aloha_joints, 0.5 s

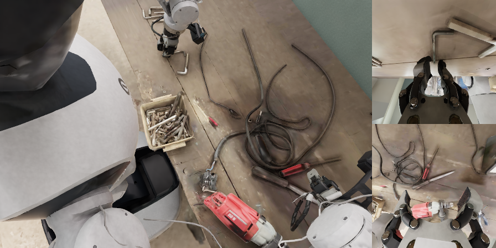R joints -46 -18 72 -114 -15 15 80, 460 -348 220, 55 14 -82, 26 -97 1, 120. L joints -39 -66 75 -104 -55 14 -42, 311 295 16, -24 12 -96, -22 -97 -7, 15. Camera 145 -233 775, 14 30 -94, 91 -42 0
[-0.682, -1.157, 1.304, -1.807, -0.967, 0.251, -0.738, 0.13, -0.807, -0.318, 1.252, -1.990, -0.266, 0.254, 1.391, 1.00]

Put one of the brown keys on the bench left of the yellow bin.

[-0.775, -1.140, 1.313, -1.853, -0.971, 0.251, -0.785, 0.14, -0.807, -0.318, 1.252, -1.990, -0.266, 0.254, 1.391, 1.00]
